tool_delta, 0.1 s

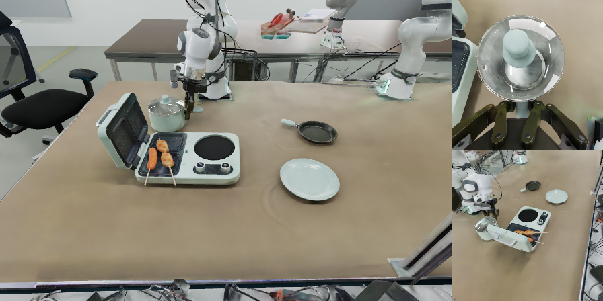R -179 574 955, -24 97 -4, -20 -1 98, 26. Camera 619, 0 64 77, 100 0 0

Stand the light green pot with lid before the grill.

R497489505502500501474
